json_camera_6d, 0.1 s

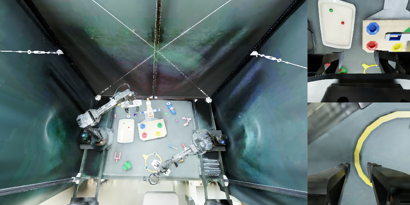R 55 540 1082, -3 46 89, -83 -51 23, 24. L -165 85 1032, 0 64 76, 98 -15 12, 53. Camera 1240, 2 -44 -90
{"right": {"position": [0.055, 0.540, 1.082], "rotation": [-0.560, 0.729, -0.394, -0.828, -0.509, 0.234], "gripper": 0.024}, "left": {"position": [-0.165, 0.085, 1.032], "rotation": [-0.187, -0.751, 0.634, 0.982, -0.146, 0.116], "gripper": 0.053}}

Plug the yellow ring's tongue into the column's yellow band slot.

{"right": {"position": [0.056, 0.546, 1.089], "rotation": [-0.560, 0.727, -0.397, -0.828, -0.508, 0.237], "gripper": 0.024}, "left": {"position": [-0.166, 0.085, 1.032], "rotation": [-0.187, -0.750, 0.635, 0.982, -0.145, 0.118], "gripper": 0.053}}
